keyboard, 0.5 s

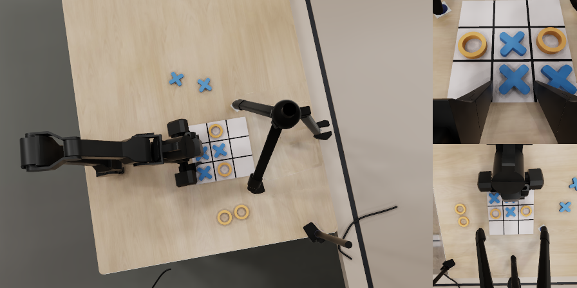R -59 1362 177, 56 82 10, 17 0 -99, 51. Camera 1382, 0 99 15, 100 0 0

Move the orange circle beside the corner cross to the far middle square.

> d19 r29 s13 z6
